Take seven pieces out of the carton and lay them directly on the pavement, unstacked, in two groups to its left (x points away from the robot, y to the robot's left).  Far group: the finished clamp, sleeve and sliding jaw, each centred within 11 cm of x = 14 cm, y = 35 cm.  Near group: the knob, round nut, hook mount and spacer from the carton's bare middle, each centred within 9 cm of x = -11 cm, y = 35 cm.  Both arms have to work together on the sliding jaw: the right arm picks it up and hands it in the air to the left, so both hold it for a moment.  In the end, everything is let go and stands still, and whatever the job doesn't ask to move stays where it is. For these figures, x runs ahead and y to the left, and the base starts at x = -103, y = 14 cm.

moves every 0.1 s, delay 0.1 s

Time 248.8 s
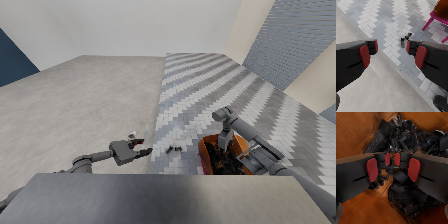C545 R625708327526593474429501430019e613607290 L453703346556566549566500425106e345620240 E500543

R500503498499500500496
R500503499
R499503500
R499503499
R499500499
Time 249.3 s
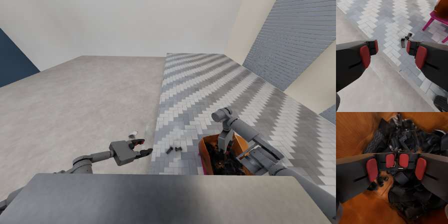C545 R625710327526593473428500430003e612607290 L453703346556566549566500425106e345620240 E500543

R500497500
R500493499
R500490499
R500485499
R499482499
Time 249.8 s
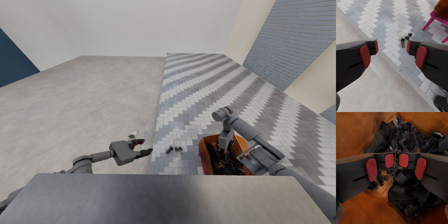C545 R625707327526593473429500430003e613607291 L453703346556566549566500425106e345620240 E500543

R500481499
R500481499
R500489499
R499497499
hold
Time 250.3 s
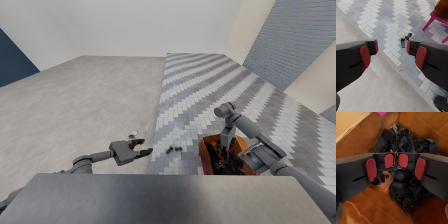C545 R625699327526593474429500430003e614605292 L453703346556566549566500425106e345620240 E500543

hold
R496494500500496500498
R492489502500491501498
R487482503499485501498
R483476504499481501498
R477469506499475501498
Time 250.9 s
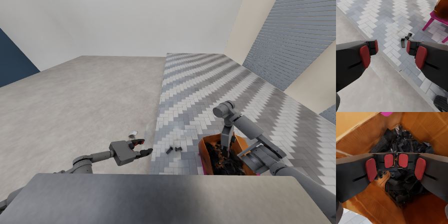C545 R623695328528593477437499422003e614605291 L453703346556566549566500425106e345620240 E500543

R474464507499471502498
R469457508499466502498
R466452509499462502498
R459454510499460502498
R456456510499460502498
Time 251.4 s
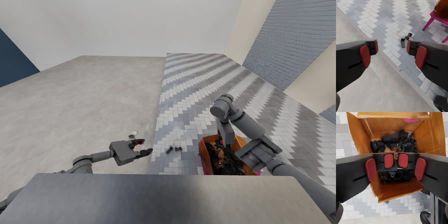C545 R605672333534594496497497400003e609601295 L453703346556566549566500425106e345620240 E500543

R448467508499459502498
R443476506499459502498
R438488504498459502498
R436495504499459502498
R435499502499459503498
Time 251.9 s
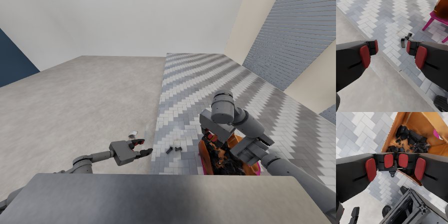C545 R577659338525595517566496425003e600594300 L453703346556566549566500425106e345620240 E500543

R436500502499460503498
R437505502499460502498
R437510503499459502498
R444525504499466502498
R450537506499474502498e489521488
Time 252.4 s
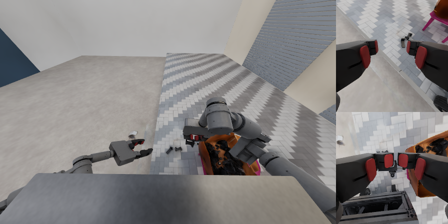C545 R546661340505596526599499484003e596592301 L453703346556566549566500425106e345620240 E500543

R466551506499487501498e487531482
R478559505500497500498
R490563504
R497564506
R500565506
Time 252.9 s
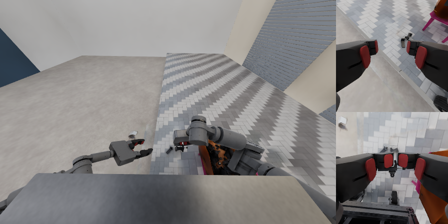C545 R529687343497597525600501507003e593604294 L453703346556566549566500425106e345620240 E500543

R499564505
R499564505
R500564505
R500561505e487515483
R499559504e483513484
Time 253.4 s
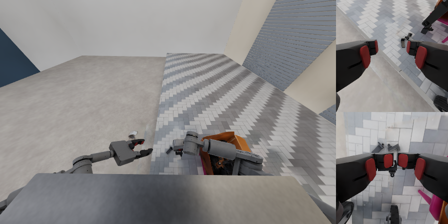C545 R530724347498597525600501506003e592614285 L453703346556566549566500425106e345620240 E500543

R497551501
R498544500
R498535501
R499529500
R498520499
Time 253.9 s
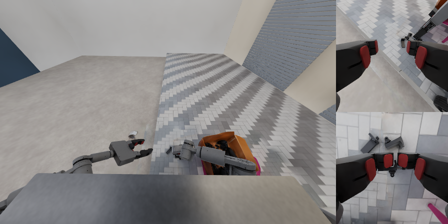C545 R530747349498597526600500506003e584618279 L453703346556566549566500425106e345620240 E500543

R498513499
R499506499
R499501499
hold
hold
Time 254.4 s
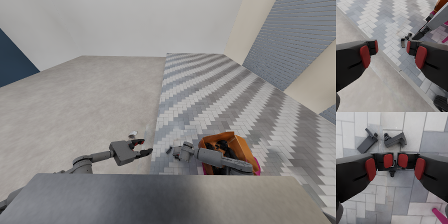C545 R530752348498597526600500506003e580618278 L453703346556566549566500425106e345620240 E500543

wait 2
R500500500500500500525
R500499500500500500525
R500497500500500500524
R500496499
R500490499500500500513
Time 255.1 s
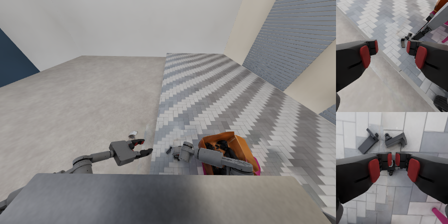C545 R529751348498597526600501507029e581618278 L453703346556566549566500425106e345620240 E500543

R501485500
R501477500499503501500e514494511
R501470500499506501511e515493513
R502462499497520505520
R502458497495533509507
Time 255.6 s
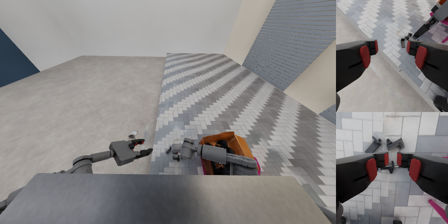C545 R529741348498597525600502503035e586616281 L453703346556566549566500425106e345620240 E500543

R502455497495538511514
R502454496495538511527
R502455496495539511510
R502455496495539511522
R501455496494538511510
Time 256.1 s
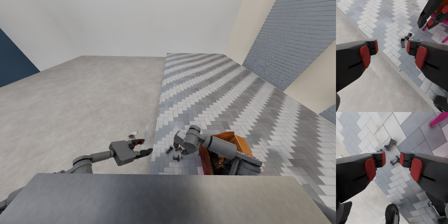C545 R529716345492598518573518434052e592615283 L453703346556566549566500425106e345620240 E500543

R501454496494538510521
R501454496494538511511
R501454496495538511521
R502455495495539511511
R502455496495538511523
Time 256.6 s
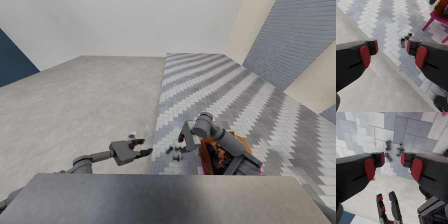C545 R530695343486598516515518403066e592615284 L453703346556567549566500425106e345620240 E500543

R504455496494538511511e496495505
R508455495494538511519e497494507
R515458495495538511512
R523462495495537510519
R535467496496518504500
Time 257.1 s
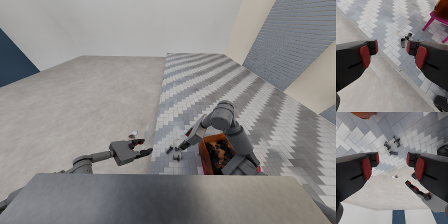C545 R535669341478595520439503421106e590614285 L453703346556567549566500425106e345620240 E500543

R544472495497498498500e528481523
R555482496498491495500e544481521
R562491497498490495500
R564497497498490495500
R564499497498490495500
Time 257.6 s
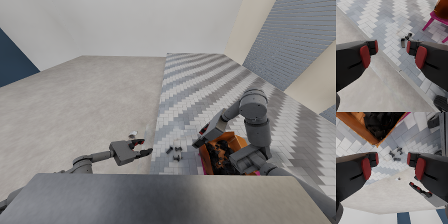C545 R561659338481597516441502419106e604608291 L453703346556567549566500425106e345620240 E500543

R564500497497490495500e550487499
R564501497497490495500e553485496
R562512495498490495500
R559522492498490495500
R549537488497490495500
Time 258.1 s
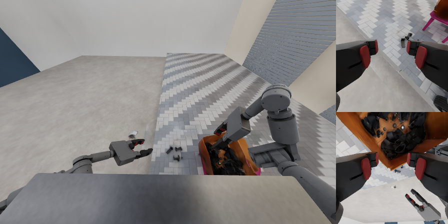C545 R593662336488599509458503409106e627604288 L453703346556567549566500425106e345620240 E500543

R540547487497490495500e532511469
R532550486498491495500e526512468
R527550486498491496500
R522545488498492496500
R519539489498493496500
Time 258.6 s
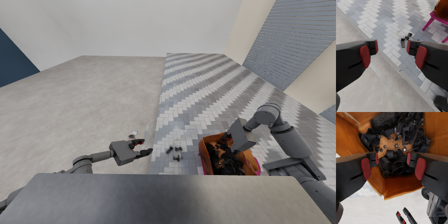C545 R611686329495600503475501403106e639610273 L453703346556567549566500425106e345620240 E500543

R514531492498495497500
R512525493499496498500
R508517495500497499500
R506512496499498499500
R503506499
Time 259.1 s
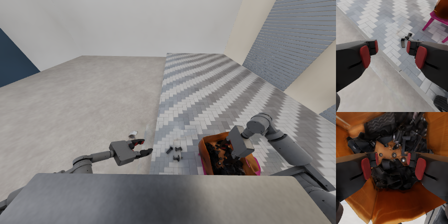C545 R617699325499600500482500402106e642613266 L453703346556567549566500425106e345620240 E500543

R501502500
hold
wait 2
R500501499500500500460
R500502499500501500460
R500503499500502500489
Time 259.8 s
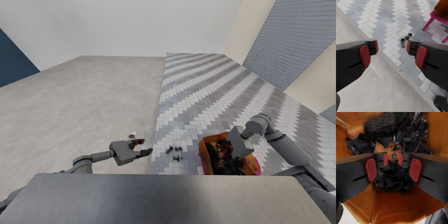C545 R618700325499600500483499401059e642613266 L453703346556567549566500425106e345620240 E500543

R500504499500502500471
R500505499500501500507
R500506499501501500510
R500508499501502500500
R500510499500502500519
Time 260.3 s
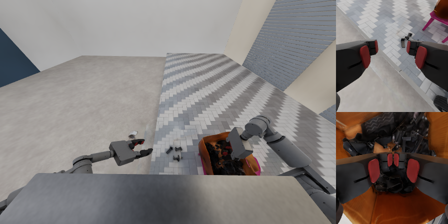C545 R618703324499600500481500402032e642614264 L453703346556567549566500425106e345620240 E500543

R500511499
R500512499
R500513500500500500511
R500514500
R500512500500500500519
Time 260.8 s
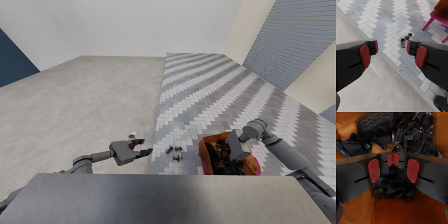C545 R618709324499600500479500402032e642615262 L453703346556567549566500425106e345620240 E500543

R500510500
R500508500500500500507
R500506500
R500503500
R500502499500500500513
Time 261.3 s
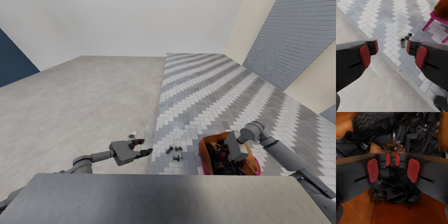C545 R618713325499600501479501402037e641616261 L453703346556567549566500425106e345620240 E500543

hold
R500501500500500500507
hold
hold
R500500500500500500510
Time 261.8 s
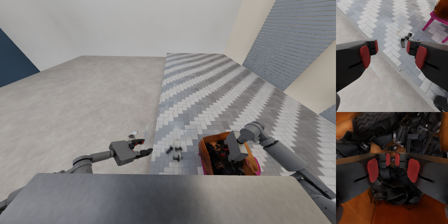C545 R619714325500600501479501402037e641616261 L453703346556567549566500425106e345620240 E500543

hold
hold
R500500499500500500512
hold
R500500500500500500505
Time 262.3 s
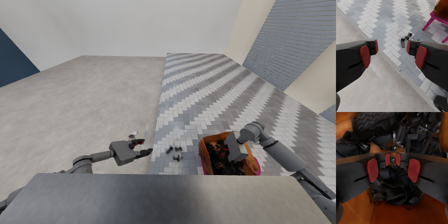C545 R619714325500600501479501402039e641617260 L453703346556567549566500425106e345620240 E500543

hold
hold
R500500500500500500509
hold
hold
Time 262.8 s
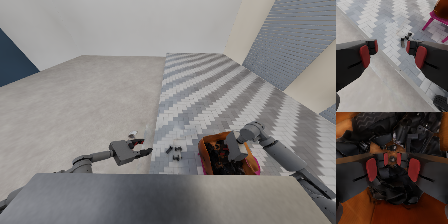C545 R618714325500600501480501402037e641617260 L453703346556567549566500425106e345620240 E500543

R500500500500500500511
hold
hold
R500500500499500500512
hold
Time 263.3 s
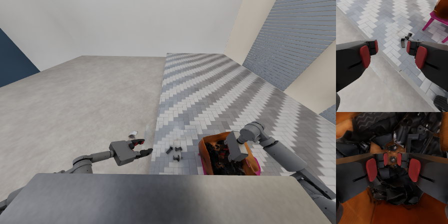C545 R619714325500600501479501402041e641617261 L453703346556567549566500425106e345620240 E500543

R500499500500500500505
R500500500500500500505
hold
R500500500500500500509
hold
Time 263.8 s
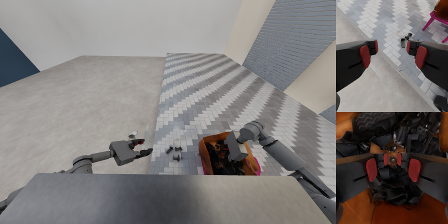C545 R619714325500600500479500402044e641616261 L453703346556567549566500425106e345620240 E500543

hold
R500500500500500500512
hold
hold
R499500500500500500512
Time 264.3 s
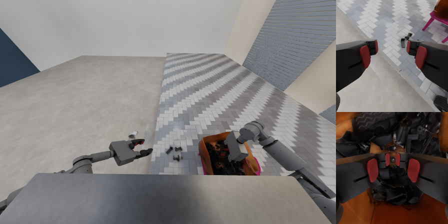C545 R619714325500600500479500402038e641616261 L453703346556567549566500425106e345620240 E500543

hold
hold
R500500500500500500509
hold
R500500500500500500506
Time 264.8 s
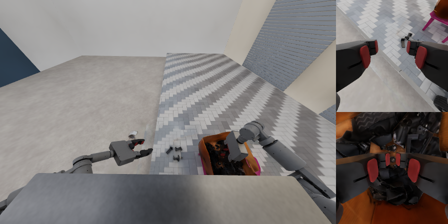C545 R619714325500600500479500402038e641616261 L453703346556567549566500425106e345620240 E500543

hold
hold
R501500500500500500510
hold
hold
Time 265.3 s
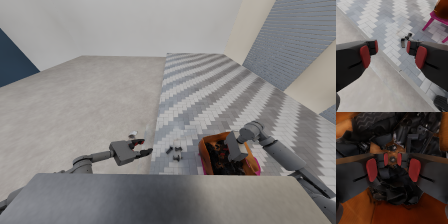C545 R618714325500600500479500402044e641616261 L453703346556567549566500425106e345620240 E500543

R500500500500500500512
hold
hold
R500500500500500500514
hold
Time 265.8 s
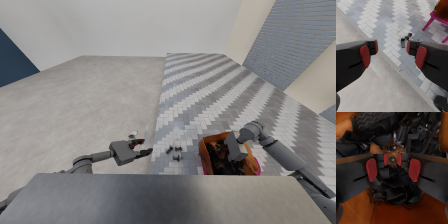C545 R618714325500600500479500402045e641616261 L453703346556567549566500425106e345620240 E500543

hold
R500500500500500500510
hold
R500500500500500500506
R500500500500500500506
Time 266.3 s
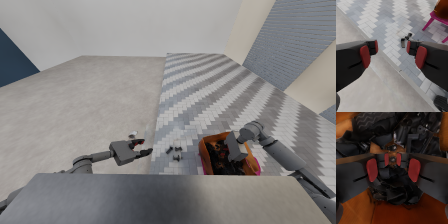C545 R618714325500600500479500402042e641616261 L453703346556567549566500425106e345620240 E500543

hold
R499500500500500500511
hold
hold
R500500500500500500512
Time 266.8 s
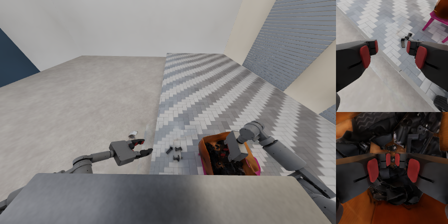C545 R619714325500600501479500402037e641616261 L453703346556567549566500425106e345620240 E500543

hold
hold
R500500500500500500513
hold
hold
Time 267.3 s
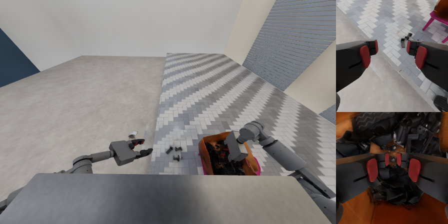C545 R618714325500600500479500402039e641616261 L453703346556567549566500425106e345620240 E500543

R500500500500500500512
hold
R501500500500500500506
R500500500500500500506
hold
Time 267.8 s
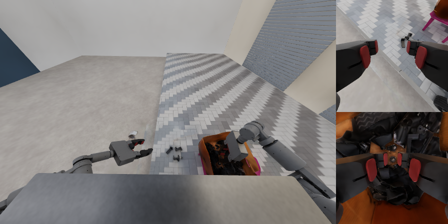C545 R618714325500600501479500402037e641616261 L453703346556567549566500425106e345620240 E500543

R500500500500500500510
hold
hold
R500500500500500500510
hold
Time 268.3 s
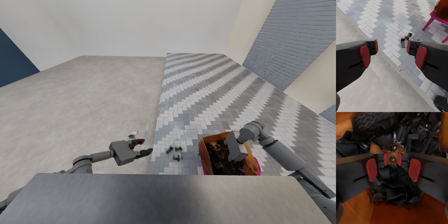C545 R619714325500600501479500402045e641616261 L453703346556567549566500425106e345620240 E500543

hold
R500500500500500500515
hold
hold
R500500500500500500513
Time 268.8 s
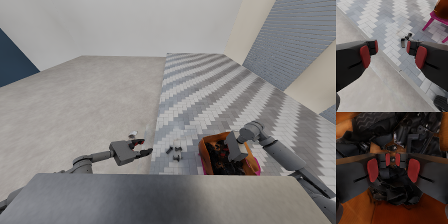C545 R619714325500600501479500402038e641616261 L453703346556567549566500425106e345620240 E500543

hold
hold
R500500500500500500507
hold
R500500500500500500509
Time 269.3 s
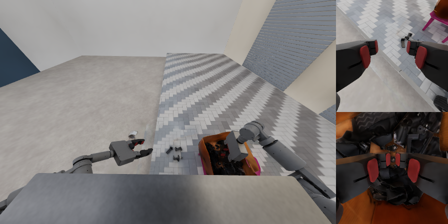C545 R619714325500600501479500402037e641616261 L453703346556567549566500425106e345620240 E500543

hold
R500500500500500500495
R500501500500500500495
R500502500500500500495
R500502500500500500495
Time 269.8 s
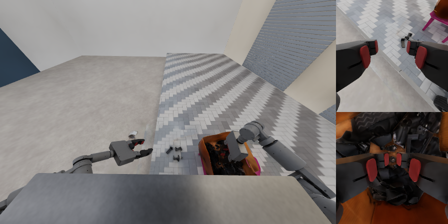C545 R619714325500600500479500402031e641616261 L453703346556567549566500425106e345620240 E500543

R500502500500500500495
R500503500500500500495
R500503501500500500495
R500503500
R500503500
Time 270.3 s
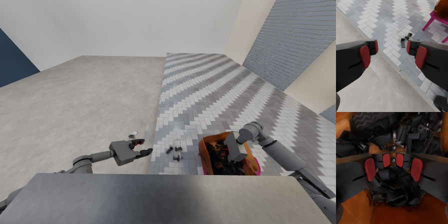C545 R619715325500600500479500402006e641617261 L453703346556567549566500425106e345620240 E500543

R500503500
R500502500500500500509
R500500500
R500500500
R500502499
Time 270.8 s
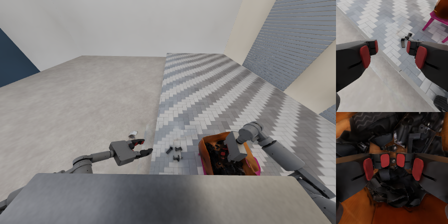C545 R619715325500600500479500402003e640617261 L453703346556567549566500425106e345620240 E500543

hold
R500499499
R500497499
R500495500
R500494500
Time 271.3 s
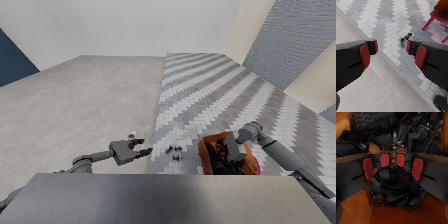C545 R618715325500600500479500402003e640617261 L453703346556567549566500425106e345620240 E500543

R501491500
R500488500
R500486500
R500485500
R500491500
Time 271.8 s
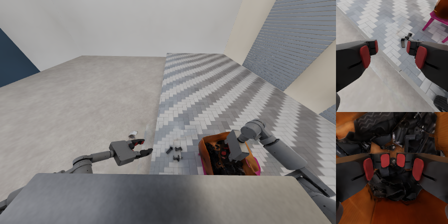C545 R618710324500600500479500402003e641616262 L453703346556567549566500425106e345620240 E500543

R500497500
hold
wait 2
R498494502
R496488505
R493479508500498500500
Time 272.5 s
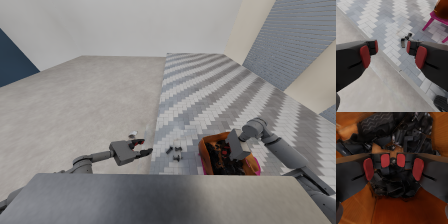C545 R618706325500600500479500402003e641615264 L453703346556567549566500425106e345620240 E500543

R491473509500497500500
R489465512500496500500
R487459514500496500500
R484451517501495500500
R483446518500495500500
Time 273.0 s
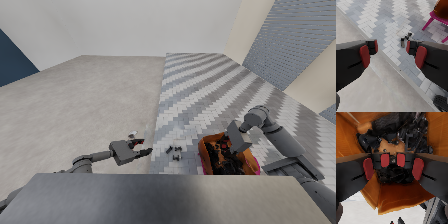C545 R613689331500600500485500401003e637609276 L453703346556567549566500425106e345620240 E500543

R474448517500495500500
R465451516500494500500
R451464513500496501500
R443474510
R438487504
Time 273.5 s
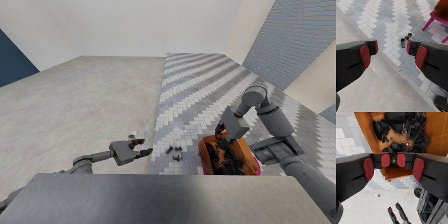C545 R595666339499600500492500400003e624597293 L453703346556567549566500425106e345620240 E500543

R437495502
R436502499
R435504498
R438511494e452504500
R440517491e454507495
